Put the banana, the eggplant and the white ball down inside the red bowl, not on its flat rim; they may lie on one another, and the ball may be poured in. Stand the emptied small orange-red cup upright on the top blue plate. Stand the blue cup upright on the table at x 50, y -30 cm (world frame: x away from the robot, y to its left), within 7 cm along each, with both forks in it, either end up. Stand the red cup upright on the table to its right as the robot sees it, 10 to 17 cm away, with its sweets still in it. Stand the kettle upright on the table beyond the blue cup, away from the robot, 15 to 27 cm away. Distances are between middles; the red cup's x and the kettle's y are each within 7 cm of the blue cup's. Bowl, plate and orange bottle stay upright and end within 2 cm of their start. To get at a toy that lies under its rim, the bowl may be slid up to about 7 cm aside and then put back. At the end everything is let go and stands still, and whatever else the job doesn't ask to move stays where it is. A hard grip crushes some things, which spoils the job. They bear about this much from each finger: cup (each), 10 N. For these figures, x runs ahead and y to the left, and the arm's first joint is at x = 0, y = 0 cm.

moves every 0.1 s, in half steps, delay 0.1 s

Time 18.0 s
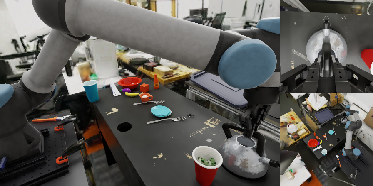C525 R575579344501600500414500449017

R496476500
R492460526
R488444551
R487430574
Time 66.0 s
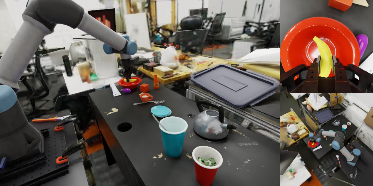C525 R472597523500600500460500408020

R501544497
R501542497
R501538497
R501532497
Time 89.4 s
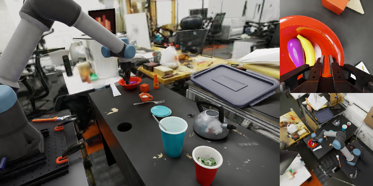C525 R470599515499600499476499403010

R502448503
R513424490495506484540
R522406474489510469540
R535398452484516456540
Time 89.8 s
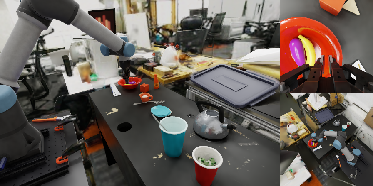C525 R470595513501600499475499403010

R541396435480518449540
R546400420477520444540
R549402414476522442540
R537424432483516454536
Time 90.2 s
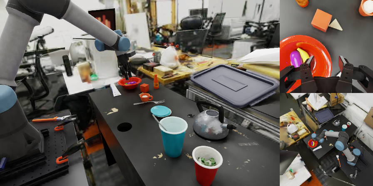C525 R476583505523597488467496406050

R525444455488512468536
R514464476494506482528
R506476490498504489515
R501484497
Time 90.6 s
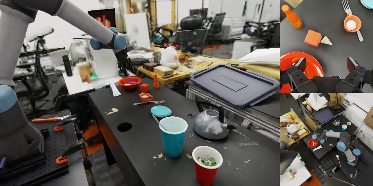C525 R479577499534592482462496408085

R500488500
R498490501
R499494503
R499496503
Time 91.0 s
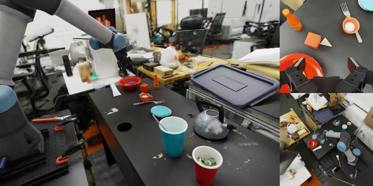C525 R479576499535592482461496408085

hold
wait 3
R506508494499500498500
R525526479495500491500
R547550454492502479500
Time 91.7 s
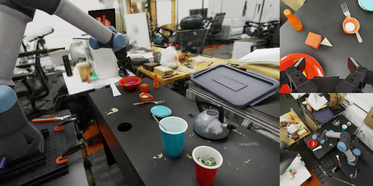C525 R479576499536592482461497408085

R570578425487506466500
R582594395481510455500
R585600368479512448500
R574594349475514445500
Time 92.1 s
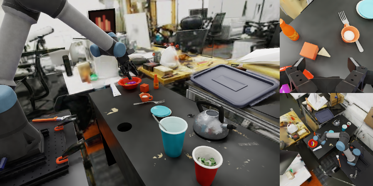C525 R487583492546586478459498409085

R560580343476516447500
R542564353477516453500
R524546382483514463500
R512530417489510476500
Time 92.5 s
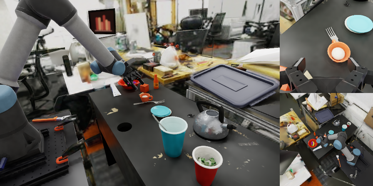C525 R495592475562571467453500411085

R505520449492506486500
R501514469494502494500
R499510482
R500508488
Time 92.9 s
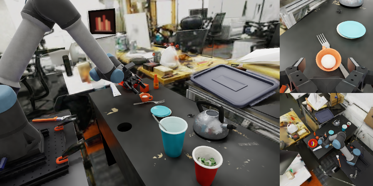C525 R496594468567565463451501413085

R499508491
R499508494
R500506496
R499504498
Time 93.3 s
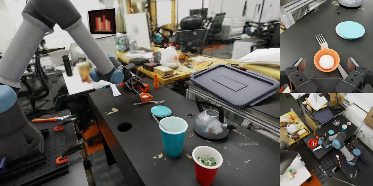C525 R496595466567564462451500413085

hold
hold
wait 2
R508508498502504499493
R515516494502506499493
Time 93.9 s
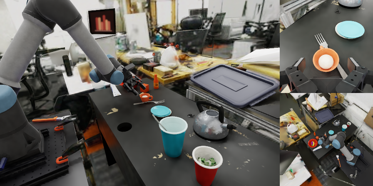C525 R496596466567564462451499413085

R520524491502508499493
R525528488500508500490
R529530486500508500500
R529532486500508500500
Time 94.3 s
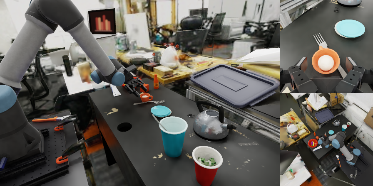C525 R498599465566564460448500414078

R530532485
R531532482
R532530484
R529524486
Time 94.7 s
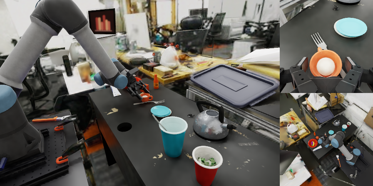C525 R501602463564564459446500416075

R524520489
R517514493500500500479
R511508496500500500479
R508504498500500500479
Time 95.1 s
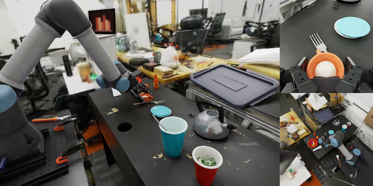C525 R504605461564564458446499416075

R505502501
R505500501502500499490
R504500502
R503480501
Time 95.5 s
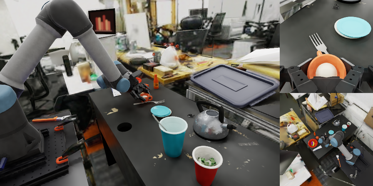C525 R504605461564564458446500416054

R501462502
R491428521500482500500
R483398542500466500500
R469382571500452500500
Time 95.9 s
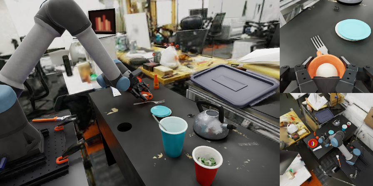C525 R505602462565564460447500415054

R461374592500442500500
R453376610500436500500
R447378621500434500500
R444382627500432500500
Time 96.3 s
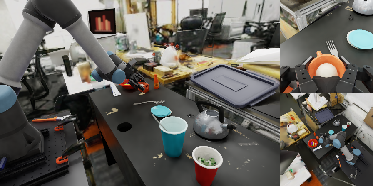C525 R500586474573565478471500404054

R442386631500432500500
R454412600499448498500
R466438568499464498500
R478462538501480497500
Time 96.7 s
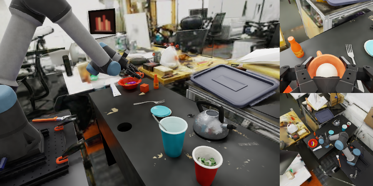C525 R495575488576565496496500400054

R486478520502490499500
R492486509
R493490504
R496494500
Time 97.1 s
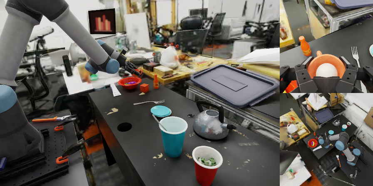C525 R493573490577564500500500400054

R497496499
hold
hold
hold
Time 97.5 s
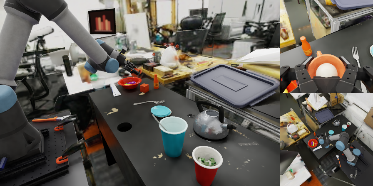C525 R493572490577564501500500400054

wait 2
R500504500498498501500
R502506503495496503500
R502512511489490504500
R504518519482482508500
R504524528475474512500
R505530536466466517500
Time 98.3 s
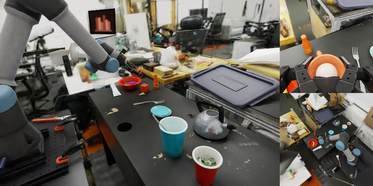C525 R493573491575566501505495400054

R503536542461458520500
R504540546456450523500
R502546552451442526500
R500548556449436527500
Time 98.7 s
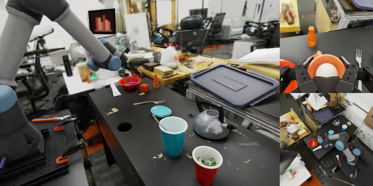C525 R493577497569573502524480405054

R498550557446430531500
R494552557445424532500
R489552557446418534500
R486550556447414535500
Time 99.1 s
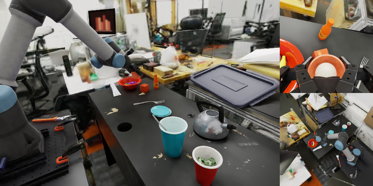C525 R493582503560580504550467420054

R482548557449412536500
R478544554453410539500
R474542552458408538500
R472538548462406538500
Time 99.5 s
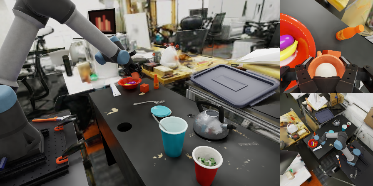C525 R490587509545589504579462452054

R469534546466406538500
R467528542470408536500
R465524539474412536500
R464518534479414535500
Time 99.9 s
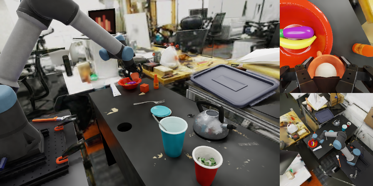C525 R487591515529596505596472492054

R465514532482420533500
R466512529486424531500
R468508525489430529500
R471506521493438527500
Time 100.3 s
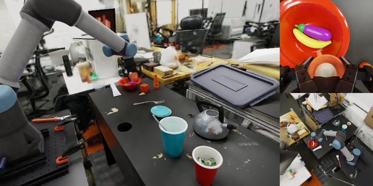C525 R482593519513599504595486527054

R474504519495446524500
R478502515498456520500
R482502513498464517500
R489502509500474512500
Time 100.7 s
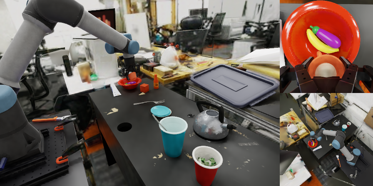C525 R478593521502600503586497551054

R494504506500484507500
R498504504500490504500
R499504503
R501504502
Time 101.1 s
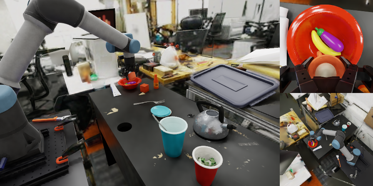C525 R477593522498600503583500556054

R501504502
R503504501
hold
hold
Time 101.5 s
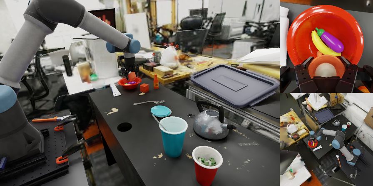C525 R477593522498600503582500557054

hold
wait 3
R499500498485502490500
R501502497473502481500
R501502497459500473500
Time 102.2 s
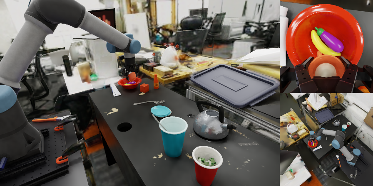C525 R478593522499600501582500557054

R499502498450500466500
R500502500447500464500
R500502500446500462500
R498502501445500460500
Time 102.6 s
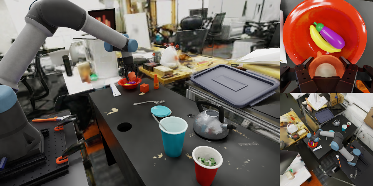C525 R478594521513597480583501556054

R498502501445498460500
R497502502445498460500
R498502504443498461500
R496502505443498461500
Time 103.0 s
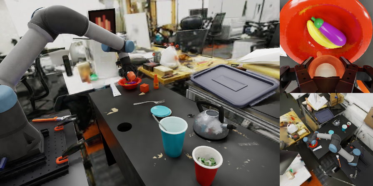C525 R478594521528586458583500556054

R497502506442500460500
R497502506444498459500
R495502507444498459500
R497502506457498469500
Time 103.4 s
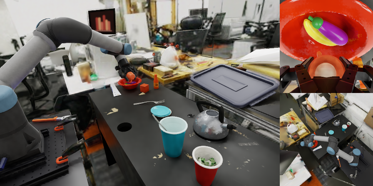C525 R478595521541568439583500556054

R496500505472498479500
R496500505484498488500
R498500504493500495500
hold
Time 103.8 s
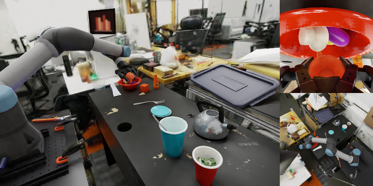C525 R478595522546557432583500556054

hold
R497490502512500509500
R497478502527500519500
R497468502541498527500
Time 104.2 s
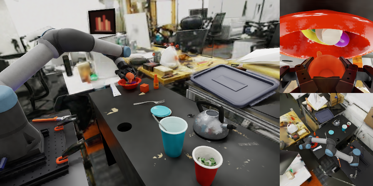C525 R477595522546557432583501556054

R499456503550500534500
R506436490555506524500
R513420479559516514500
R521410460559524505500
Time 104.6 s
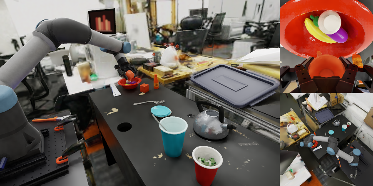C525 R477591522538573443583500555054

R529406446559530498500
R534408434558534496500
R538410425559536494500
R539412420559536494500
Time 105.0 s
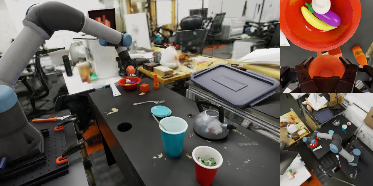C525 R480581517531585458589489544054

R540414417559536494500
R542416416559536494500
R542418413559536494500
R531438434545528495500
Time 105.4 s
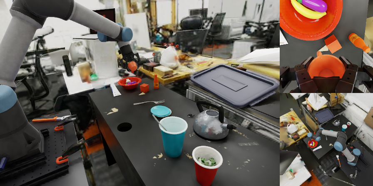C525 R486570506528593477595477523054

R521456453532518495500
R512472472520510498500
R505482485511504498500
R502488492506502499500
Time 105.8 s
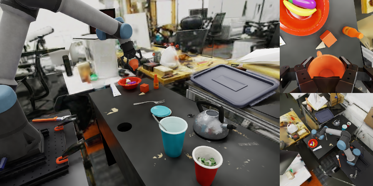C525 R488566501528595487596474513054

R501490495
R501492497
R502494499
hold
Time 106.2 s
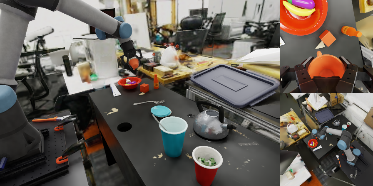C525 R488565500528595488596473512054

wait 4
R503506498500502500500
R514518492505506501500
R531536482513512502500
R551558468521518504500
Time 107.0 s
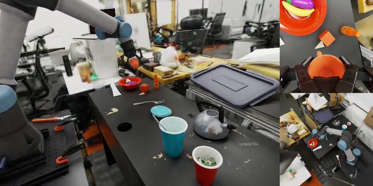C525 R489565500528595489596473510054

R571580455530526504500
R589596437537534504500
R601608419546540503500
R610614402553546504500
